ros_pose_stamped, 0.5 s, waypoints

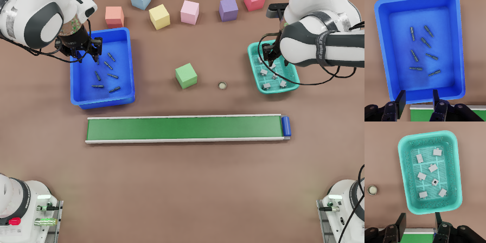R 423 -298 184, -1 -2 -100, 4 -100 2, 45. L 427 316 211, 0 0 -100, 3 -100 0, 43. Camera -86 0 1038, 34 2 -94, 0 -100 -2
right_pose: {position: {x: 0.4233, y: -0.2976, z: 0.1837}, orientation: {x: 1.000, y: 0.020, z: -0.005, w: 0.008}}
right_gripper: {position: 0.0454}
left_pose: {position: {x: 0.4271, y: 0.3156, z: 0.2112}, orientation: {x: -1.000, y: -0.015, z: -0.002, w: 0.000}}
left_gripper: {position: 0.0428}

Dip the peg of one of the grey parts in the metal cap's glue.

right_pose: {position: {x: 0.4367, y: -0.3376, z: 0.0903}, orientation: {x: 0.915, y: 0.364, z: -0.161, w: 0.064}}
right_gripper: {position: 0.0353}
left_pose: {position: {x: 0.4756, y: 0.3443, z: 0.0831}, orientation: {x: -0.980, y: -0.199, z: -0.001, w: 0.002}}
left_gripper: {position: 0.0220}
